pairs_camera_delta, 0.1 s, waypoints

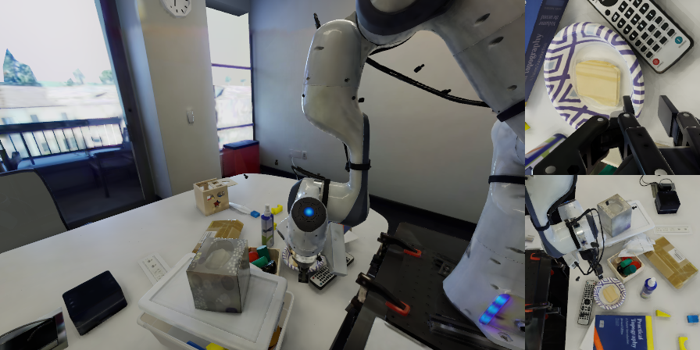R 132 297 682, 12 64 76, -15 77 -63, 30. Camera 591, -2 -93 -36

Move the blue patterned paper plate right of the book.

position x=-3 y=-2 z=+1 rotation rx=+0.7 ry=-0.5 rz=+0.3 grip=-1
